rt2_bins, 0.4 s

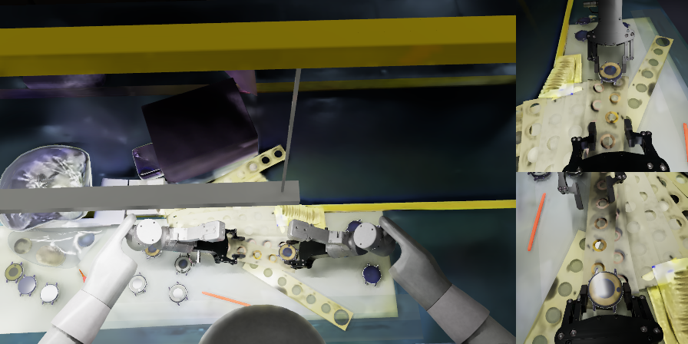R 330 -85 60, 9 68 -73, 99 -16 -3, 47. L 345 55 80, -1 -84 -54, -100 2 0, 39. Camera 79 12 1181, 40 -2 -92, -5 -100 0

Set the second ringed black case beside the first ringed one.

0 132 158 132 130 128 169 107 128 128 128 128 128 128 115
